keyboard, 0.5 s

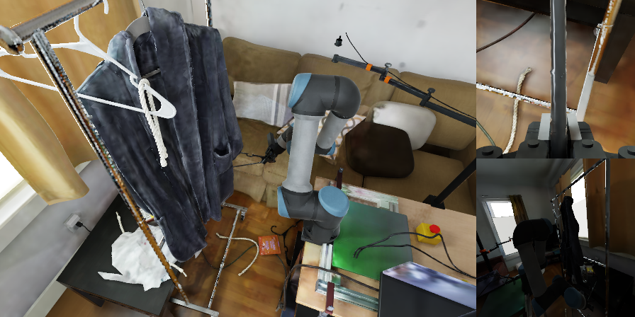R 150 1080 978, -54 84 -2, -1 1 100, 7. Camera 1780, 0 74 68, 100 0 0

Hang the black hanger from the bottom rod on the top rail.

> d69 r118 s7 q2 j2 x7
